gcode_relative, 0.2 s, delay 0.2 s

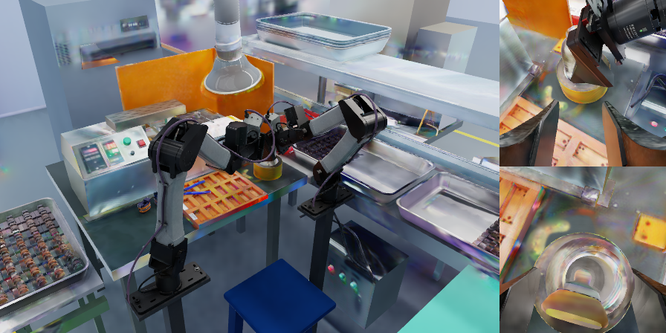R 292 -283 87, 81 29 -51, 33 -94 -1, 86. L 217 -163 181, 47 -87 -16, -88 -46 -8, 43. Camera -691 588 828, 67 -53 -52, -62 -78 0

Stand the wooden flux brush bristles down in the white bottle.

T1 G91 G1 X-17.3 Y-4.1 Z14.1 A0.0 B0.1 C0.3 S86.9
T2 G91 G1 X0.0 Y0.0 Z0.0 A0.0 B0.0 C0.0 S43.8
